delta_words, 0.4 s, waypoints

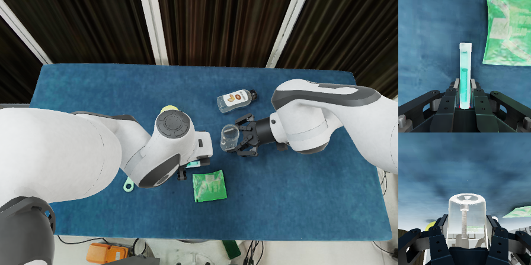R 104 832 294, -79 61 -3, 2 -3 -100, 52. L -50 843 217, -1 100 -1, 13 -1 -99, 14. Camera 873, 1 93 36, 100 -1 0

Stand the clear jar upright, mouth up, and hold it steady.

R left 2 down 1 away 16 tipaway 2 cw 2 tipleft 3 close 40 L right 6 down 5 away 3 tipaway 1 ccw 1 tipright 1 close 14
